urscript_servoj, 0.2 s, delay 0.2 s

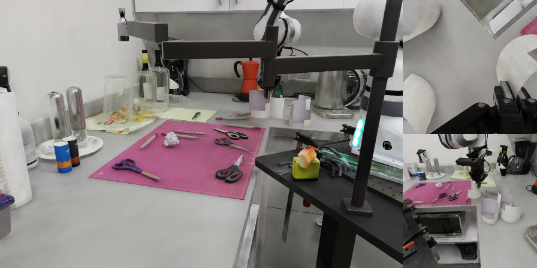R joints -5 26 0 -125 -5 152 -7, 565 -51 131, 2 -3 -100, -11 99 -3, 4. Camera -506 759 413, 86 -40 -33, -42 -91 0
servoj([-0.0908, 0.4470, 0.0004, -2.1744, -0.0799, 2.6462, -0.1304])
rq_move(244)

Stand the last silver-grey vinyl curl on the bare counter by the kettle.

servoj([-0.2518, 0.5987, 0.0006, -2.0180, -0.0218, 2.6228, -0.2986])
rq_move(255)
